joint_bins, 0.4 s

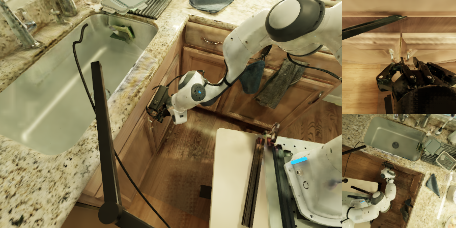R joints 24 81 36 -90 -147 166 -90, 598 -239 -295, 55 -11 -83, -20 -98 0, 39. Camera 434 240 520, 10 -52 -85, -98 -19 0

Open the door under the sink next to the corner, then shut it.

129 127 127 128 127 129 130 112
